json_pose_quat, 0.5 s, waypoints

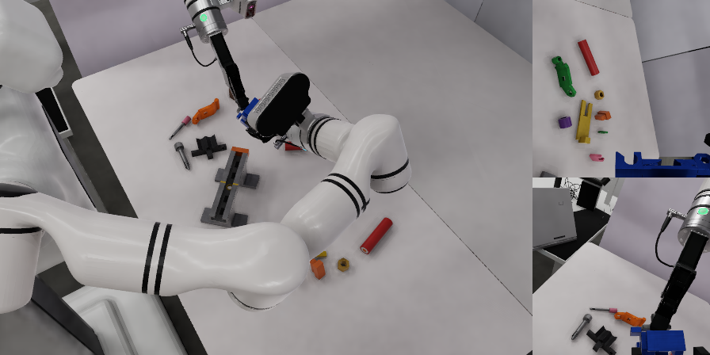R 398 -40 319, -3 85 -52, 88 27 39, 50. L 393 21 292, -6 -84 -53, -20 -51 83, 16. Camera 115 -540 935, 29 50 -82, 86 -51 0
{"right": {"position": [0.398, -0.040, 0.319], "rotation": [0.263, -0.442, -0.752, -0.411], "gripper": 0.050}, "left": {"position": [0.393, 0.021, 0.292], "rotation": [0.483, 0.869, -0.102, 0.024], "gripper": 0.016}}

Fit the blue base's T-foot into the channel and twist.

{"right": {"position": [0.396, -0.028, 0.309], "rotation": [0.264, -0.443, -0.752, -0.409], "gripper": 0.049}, "left": {"gripper": 0.000}}
